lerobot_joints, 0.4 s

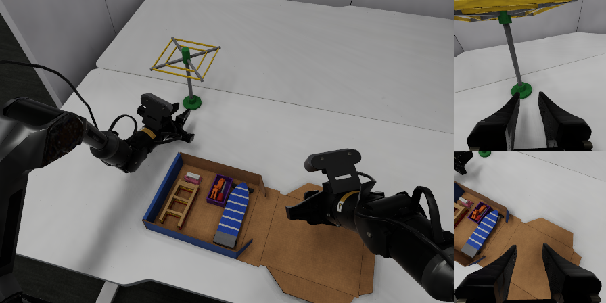R joints 25 84 -45 -7 22 8, 323 -157 149, 52 24 -82, 41 -91 0, 41. L joints -6 137 -64 10 -55 1, 554 210 55, 94 -24 -23, -28 -95 -13, 30. Camera 5 -61 689, 57 15 -81, 25 -97 0
{"right_j1.pos": 25.1, "right_j2.pos": 84.3, "right_j3.pos": -45.4, "right_j4.pos": -7.0, "right_j5.pos": 22.0, "right_j6.pos": 8.4, "right_grip.pos": 41, "left_j1.pos": -6.2, "left_j2.pos": 137.3, "left_j3.pos": -64.5, "left_j4.pos": 9.7, "left_j5.pos": -55.5, "left_j6.pos": 1.4, "left_grip.pos": 30}

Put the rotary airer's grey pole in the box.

{"right_j1.pos": 25.1, "right_j2.pos": 84.3, "right_j3.pos": -45.4, "right_j4.pos": -7.0, "right_j5.pos": 22.0, "right_j6.pos": 8.4, "right_grip.pos": 42, "left_j1.pos": -4.4, "left_j2.pos": 143.3, "left_j3.pos": -69.9, "left_j4.pos": 10.6, "left_j5.pos": -65.1, "left_j6.pos": -3.4, "left_grip.pos": 30}
